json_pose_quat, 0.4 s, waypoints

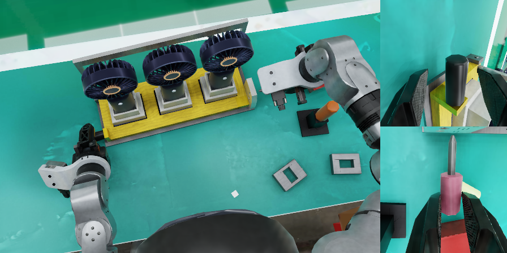R 323 -215 50, 14 18 -97, 98 8 16, 18. L 287 185 32, 77 7 -64, 64 5 77, 48. Camera 98 16 731, 24 -4 -97, -17 -99 0
{"right": {"position": [0.323, -0.215, 0.050], "rotation": [0.007, -0.668, -0.735, -0.117], "gripper": 0.018}, "left": {"position": [0.287, 0.185, 0.032], "rotation": [0.286, 0.611, 0.668, 0.315], "gripper": 0.048}}

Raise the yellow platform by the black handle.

{"right": {"position": [0.323, -0.202, 0.050], "rotation": [0.007, -0.664, -0.738, -0.118], "gripper": 0.000}}
